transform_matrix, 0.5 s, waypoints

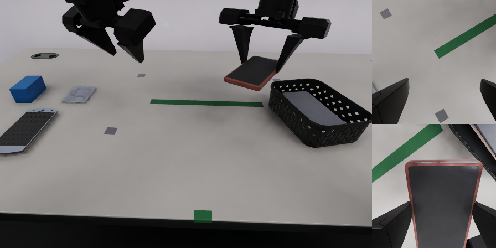R 336 -129 136, -12 8 -99, -56 -83 1, 68. L 352 143 144, 36 -26 -90, -55 -84 2, 78. Camera -100 10 302, 81 1 -59, 2 -100 1
right matrix: 0.816 -0.565 -0.123 0.336 -0.560 -0.825 0.075 -0.129 -0.144 0.007 -0.990 0.136; gripper: 0.068
left matrix: 0.753 -0.549 0.363 0.352 -0.485 -0.836 -0.256 0.143 0.444 0.017 -0.896 0.144; gripper: 0.078

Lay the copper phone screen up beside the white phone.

right matrix: 0.568 -0.819 -0.085 0.327 -0.810 -0.574 0.117 -0.061 -0.145 0.003 -0.989 0.144; gripper: 0.057
left matrix: 0.603 -0.724 0.335 0.312 -0.627 -0.690 -0.362 0.077 0.493 0.008 -0.870 0.165; gripper: 0.080
